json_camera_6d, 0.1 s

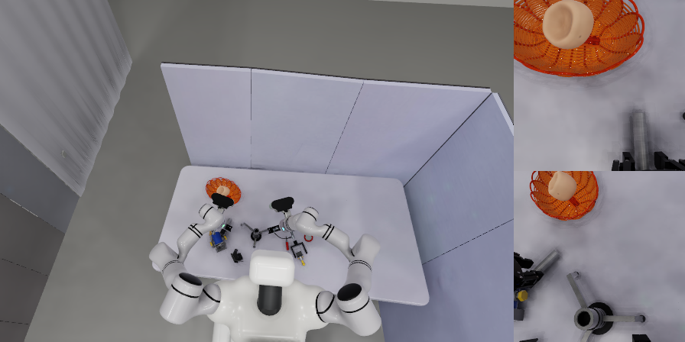R 68 261 1368, -34 29 89, 89 -20 40, 0. L -150 263 1432, 6 32 94, 92 35 -18, 30. Camera 1399, 2 -50 -86
{"right": {"position": [0.068, 0.261, 1.368], "rotation": [-0.292, -0.937, 0.193, 0.894, -0.196, 0.403], "gripper": 0.000}, "left": {"position": [-0.150, 0.263, 1.432], "rotation": [0.385, -0.880, 0.277, 0.921, 0.347, -0.178], "gripper": 0.030}}

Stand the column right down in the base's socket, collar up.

{"right": {"position": [0.068, 0.261, 1.368], "rotation": [-0.292, -0.937, 0.193, 0.894, -0.196, 0.403], "gripper": 0.000}, "left": {"position": [-0.149, 0.263, 1.437], "rotation": [0.388, -0.880, 0.275, 0.920, 0.350, -0.177], "gripper": 0.031}}
